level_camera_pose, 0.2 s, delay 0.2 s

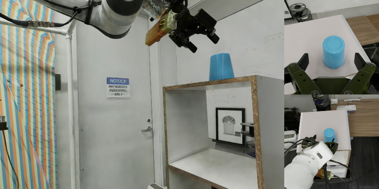R 208 -159 484, 75 58 30, 36 2 -93, 88. Camera 250, 0 -3 100, 100 4 0
R552460371575558530536502407088

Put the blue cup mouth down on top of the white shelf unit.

R552462370574561527535500406088
